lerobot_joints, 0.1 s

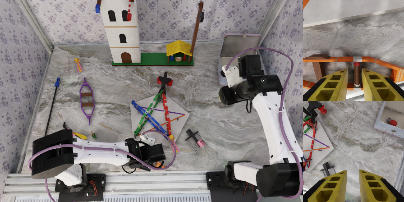R joints 2 71 73 -68 -6 -13, 275 -278 216, 40 11 -91, 29 -96 1, 18. L joints -80 90 45 -38 -11 -57, 87 52 14, 22 -8 -97, -34 -94 0, 20. Camera -152 2 953, 49 1 -87, -1 -100 -2
{"right_j1.pos": 1.8, "right_j2.pos": 71.1, "right_j3.pos": 73.1, "right_j4.pos": -67.9, "right_j5.pos": -6.1, "right_j6.pos": -13.3, "right_grip.pos": 19, "left_j1.pos": -79.5, "left_j2.pos": 90.0, "left_j3.pos": 44.8, "left_j4.pos": -37.6, "left_j5.pos": -10.8, "left_j6.pos": -57.0, "left_grip.pos": 22}

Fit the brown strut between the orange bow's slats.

{"right_j1.pos": 1.8, "right_j2.pos": 71.1, "right_j3.pos": 73.1, "right_j4.pos": -67.9, "right_j5.pos": -6.1, "right_j6.pos": -13.3, "right_grip.pos": 19, "left_j1.pos": -81.4, "left_j2.pos": 84.8, "left_j3.pos": 50.2, "left_j4.pos": -47.8, "left_j5.pos": -11.5, "left_j6.pos": -58.8, "left_grip.pos": 23}
